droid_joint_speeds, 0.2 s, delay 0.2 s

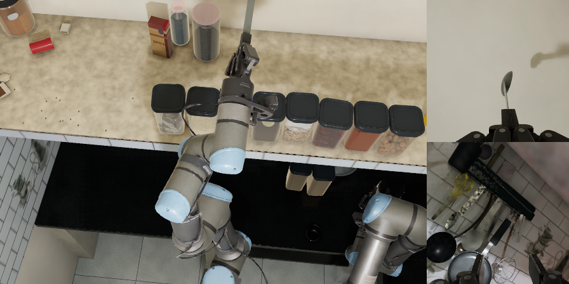R joints 85 -38 135 -288 -92 -36, 538 -236 451, 97 -13 23, -24 -80 56, 50. L joints -9 -104 12 -45 21 75, 397 359 1367, 97 10 22, 15 47 -87, 2. Camera -325 240 2228, 45 12 -89, 27 -96 0

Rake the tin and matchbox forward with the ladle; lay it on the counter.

[0.00, 0.00, 0.00, 0.00, 0.00, 0.00, 0.42, 0.03, 0.09, -0.17, 0.10, -0.03, -0.05, 1.00]
